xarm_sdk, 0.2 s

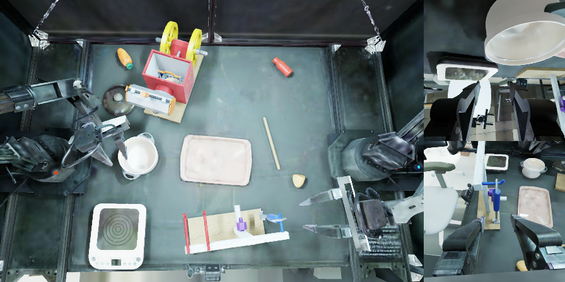R -154 -204 233, -12 87 -48, 99 14 0, 41. L -5 267 111, -70 -32 -64, 36 -93 6, 36. Camera -122 33 850, 22 -4 -97, -1 -100 4
right.set_servo_cartesian([-153.9, -204.4, 232.9, 179.8, -61.5, 98.0])
right.set_gripper_position(565)
left.set_servo_cartesian([-5.4, 266.8, 110.9, 174.8, 50.4, 17.4])
left.set_gripper_position(494)

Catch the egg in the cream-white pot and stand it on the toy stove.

right.set_servo_cartesian([-153.8, -203.5, 234.3, 179.8, -61.6, 97.6])
right.set_gripper_position(548)
left.set_servo_cartesian([0.5, 271.6, 109.4, 177.4, 53.2, 18.5])
left.set_gripper_position(487)
